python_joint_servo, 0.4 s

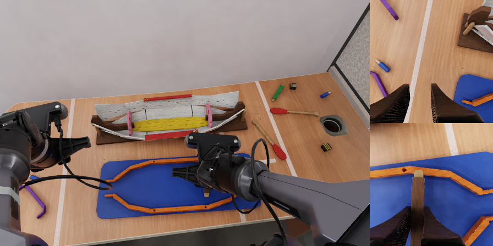R joints 31 77 -26 -26 31 65, 211 -81 39, 33 -6 -94, -21 -98 -1, 14. L joints 23 76 -47 1 47 8, 263 259 122, 32 13 -94, 23 -97 -5, 24. Camera -31 6 646, 56 -7 -83, -12 -99 0
right.servo_j([0.539, 1.343, -0.450, -0.451, 0.542, 1.139])
right.gripper.move(0.014)
left.servo_j([0.396, 1.329, -0.824, 0.015, 0.819, 0.143])
left.gripper.move(0.024)

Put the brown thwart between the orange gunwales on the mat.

right.servo_j([0.814, 1.512, -0.575, -0.525, 0.543, 1.320])
right.gripper.move(0.000)
